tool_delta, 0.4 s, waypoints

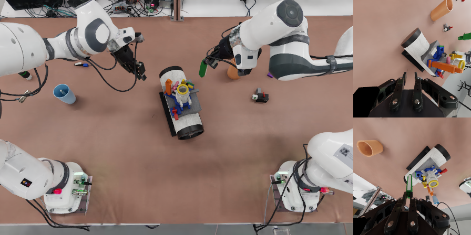R 115 676 491, -44 86 25, -50 0 -87, 12. L -161 814 500, 41 88 -23, 77 -47 -43, 25. Camera 1038, 0 94 35, 100 0 0

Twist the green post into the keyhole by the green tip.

R492532535498501499488 L500500500500500500501
